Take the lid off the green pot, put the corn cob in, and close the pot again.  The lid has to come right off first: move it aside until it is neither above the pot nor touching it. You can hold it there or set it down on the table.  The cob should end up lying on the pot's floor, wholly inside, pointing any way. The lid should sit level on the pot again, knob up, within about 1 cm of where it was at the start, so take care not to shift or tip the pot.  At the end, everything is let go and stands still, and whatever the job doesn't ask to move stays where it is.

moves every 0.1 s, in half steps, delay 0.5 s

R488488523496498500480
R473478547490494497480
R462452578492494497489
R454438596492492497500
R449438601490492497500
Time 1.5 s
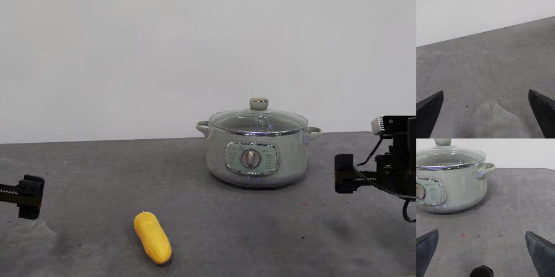C517 R566561403489525596599503511089 L422562388496524597599517500088

R447444599486490497500
R449452597485490494500
R448460593481490494500
R448466591479490494500
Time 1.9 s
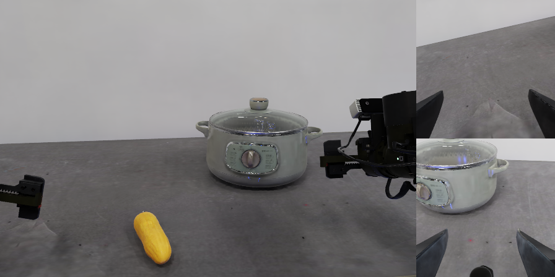C517 R559557416484537592599501517069 L422562388496524597599517500088

R448466591477488493500
R449468587477488492500
R449472583477488492500
R461482564481490494500
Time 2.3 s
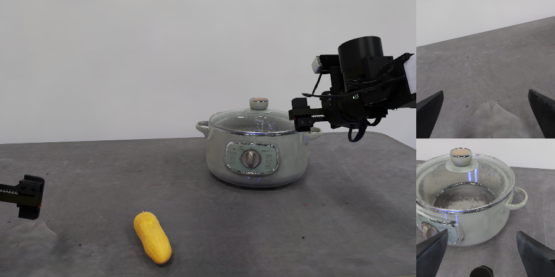C517 R549546436480546587597500522069 L422562388496524597599517500088

R471494545485492494500
R486504521490496497500
R493510505494498497500
R498510502
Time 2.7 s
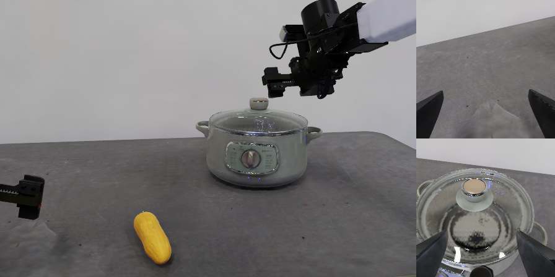C517 R538536455476556579596500529069 L422562388496524597599517500088

R498506504
R500506502
R500508502
R500508502
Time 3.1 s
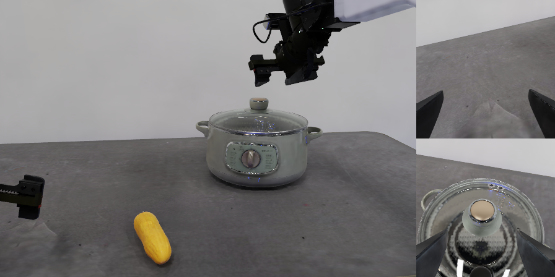C517 R535535460475562575595500531069 L422562388496524597599517500088

R500508502
R500506502
R500506504
R500506502
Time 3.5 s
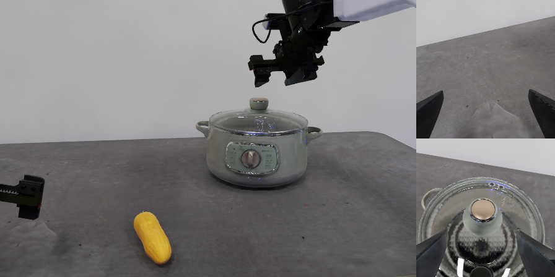C517 R535535460475562575595500532069 L422562388496524597599517500088

R500506502
R500506502
R494520517
R488534533
R485542545
R483540548
R483538550
R483540550
R485536545
R488530537
R492518523500498500460
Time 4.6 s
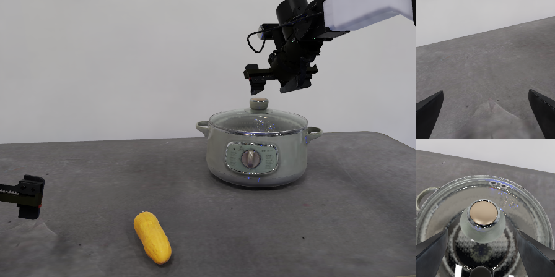C517 R533541466476563574595500532069 L422562388496524597599517500088

R497510512500498500460
R499506506500498500460
R496506504500498500460
R496506504500498500460
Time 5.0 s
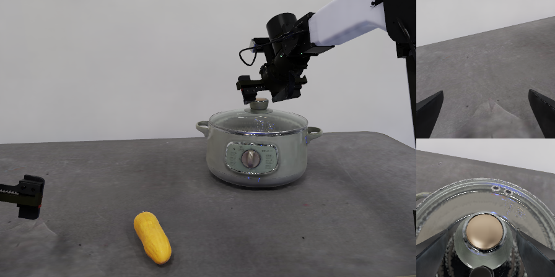C517 R530548475476563574595500531069 L422562388496524597599517500088

R498506504500498500460
R498506504
R496506504
R496506504
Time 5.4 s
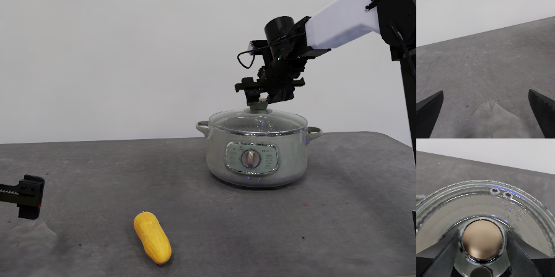C517 R529549476476563574595499531046 L422562388496524597599517500088

R498508504
R496506504
R496506504
R498506504
R496506504
R496506504
R498506504
R498506504
R498506504
R496506504
R495480512508498503490
R492452519517498506490
R492412521521498508490
R491372525527498509490
R518366502527504509490
R545382473521512506490
R574422449514518503490
R586456443512522503490
R593470439512524503490
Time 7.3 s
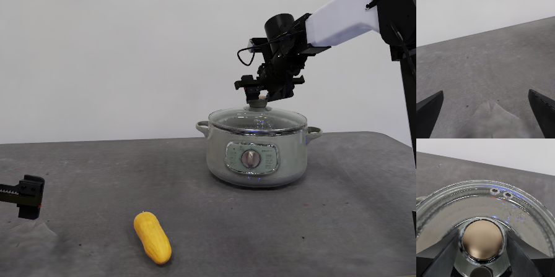C517 R529543477474561575595500532046 L422562388496524597599517500088

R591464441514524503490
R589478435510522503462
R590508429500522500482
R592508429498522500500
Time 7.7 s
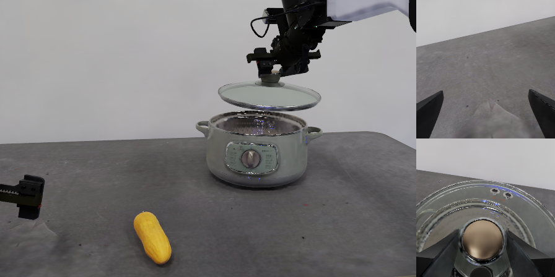C517 R539532466479558579597500526046 L422562388496524597599517500088

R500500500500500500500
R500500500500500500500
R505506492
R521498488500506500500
